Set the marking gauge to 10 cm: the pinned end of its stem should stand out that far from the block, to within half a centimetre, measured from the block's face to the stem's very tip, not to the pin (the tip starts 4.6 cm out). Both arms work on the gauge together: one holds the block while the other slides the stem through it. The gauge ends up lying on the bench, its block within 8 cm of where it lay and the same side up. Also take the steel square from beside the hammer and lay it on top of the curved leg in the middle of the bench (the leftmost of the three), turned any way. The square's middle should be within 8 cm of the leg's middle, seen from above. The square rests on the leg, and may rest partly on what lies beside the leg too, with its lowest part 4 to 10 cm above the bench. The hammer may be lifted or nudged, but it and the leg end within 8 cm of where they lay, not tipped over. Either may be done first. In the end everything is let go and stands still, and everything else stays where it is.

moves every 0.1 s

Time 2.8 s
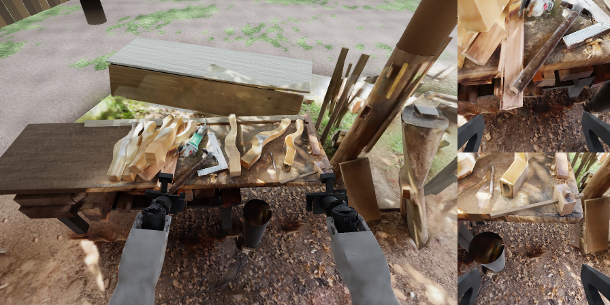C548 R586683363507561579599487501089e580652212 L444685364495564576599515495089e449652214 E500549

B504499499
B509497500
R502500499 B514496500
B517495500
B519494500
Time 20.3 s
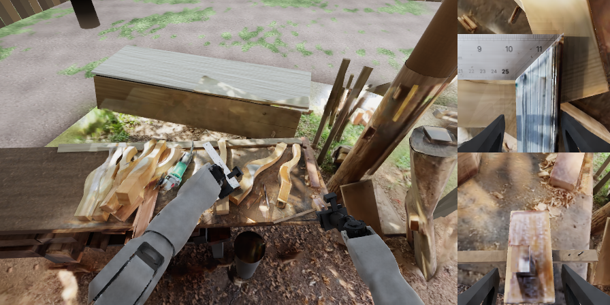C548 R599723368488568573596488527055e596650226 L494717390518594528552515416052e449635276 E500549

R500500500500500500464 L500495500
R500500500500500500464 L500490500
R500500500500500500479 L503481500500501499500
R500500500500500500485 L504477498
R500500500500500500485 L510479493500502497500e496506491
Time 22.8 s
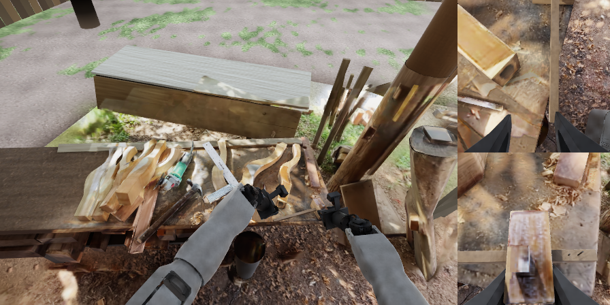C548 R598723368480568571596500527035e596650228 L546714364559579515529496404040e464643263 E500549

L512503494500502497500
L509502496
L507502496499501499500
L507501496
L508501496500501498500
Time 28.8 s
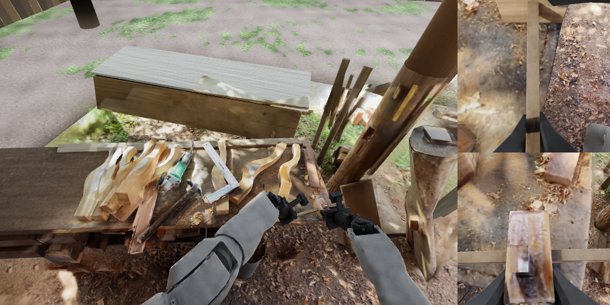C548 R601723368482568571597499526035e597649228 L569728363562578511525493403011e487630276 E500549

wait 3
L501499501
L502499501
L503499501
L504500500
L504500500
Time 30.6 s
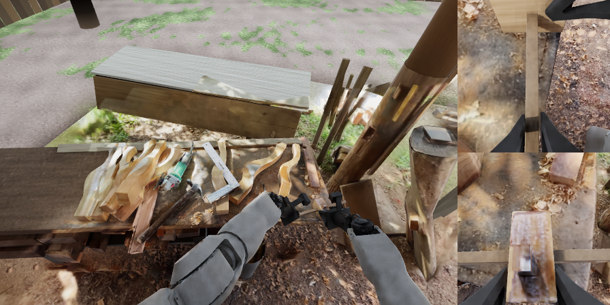C548 R599723367479568570596502527047e597649228 L572727363563577511525494403022e489629277 E500549

R503501500500501499516 L498501500500500501518
R510501501500502497500 L495502501
R511501500500502497500 L494502502
R508501500 L496502501
R505500500 L497501501
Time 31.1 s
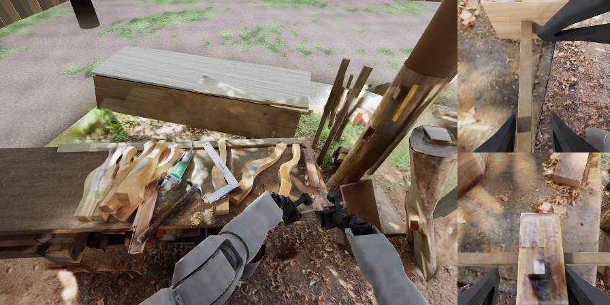C548 R598723368480568571596501527055e596650227 L573727363563577511524493403032e488629277 E500549

R503498498 L497496500
R503495497 L496492500
R504488494 L490483498
R505484490 L484479494
R507475486 L476471493
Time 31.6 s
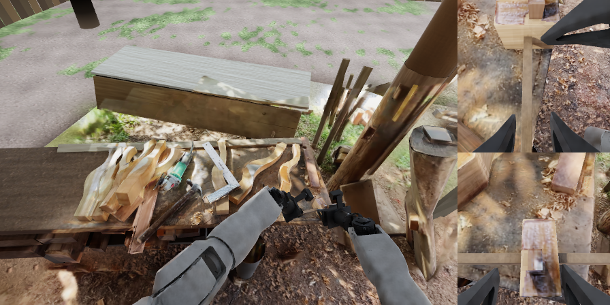C548 R599717366480567571596500527055e598650224 L570717363563577511524494403032e477634274 E500549

R507468484 L469466493
R506460484 L470467493
R506458484 L473471493
R504468487 L481482495
R503481491 L490491496
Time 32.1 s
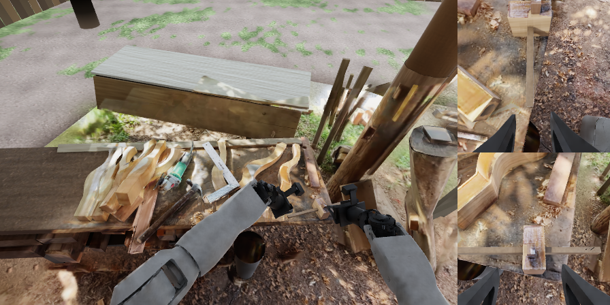C548 R601698361481567572597499526055e602648214 L558704361562578512525495403032e458639270 E500549

R501489493 L497496497
R501492494 L499496497
R501492496 L498497497
R502494497 L498499497
R502494497 L499500498
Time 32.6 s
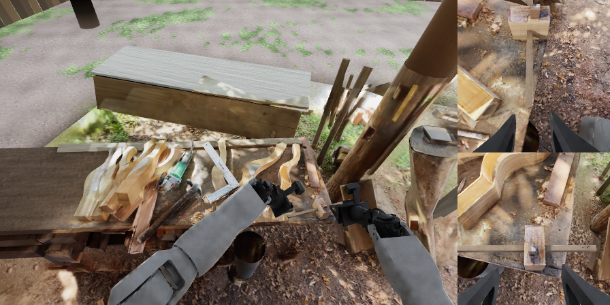C548 R601695359481567571596500526055e604648212 L558701360563577512524495403032e457639270 E500549

R502495496 L498502498
R502494496 L499501498
R502495496
R501497497
R501500498
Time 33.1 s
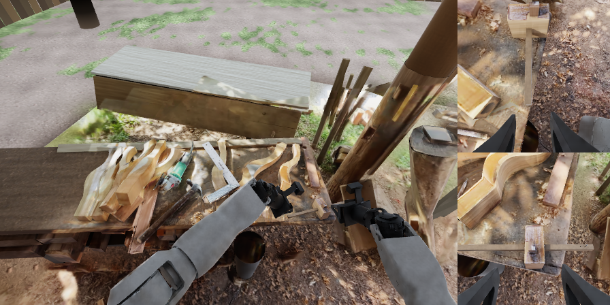C548 R602692358481567571596500526055e604648211 L558702360563577511524495403032e457640270 E500549

R501501499
hold
hold
hold
hold
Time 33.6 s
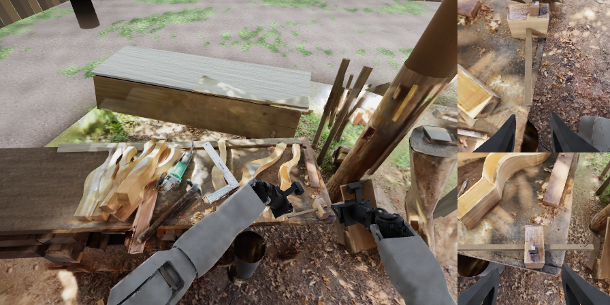C548 R602692358481567571596500526055e604648211 L558702360563577511524495403032e457640270 E500549

hold
hold
hold
hold
hold
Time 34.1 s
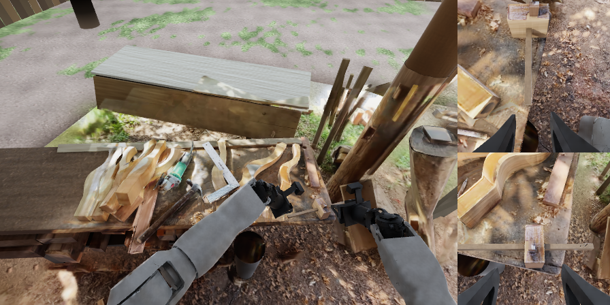C548 R602692358481568571596500526055e604648211 L558702360563577511524494403032e457640270 E500549

hold
hold
hold
hold
hold
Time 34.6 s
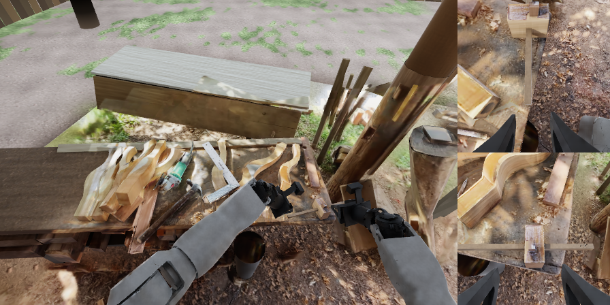C548 R602692358481568571596500526055e604648211 L558702360563577511524494403032e457640270 E500549

done
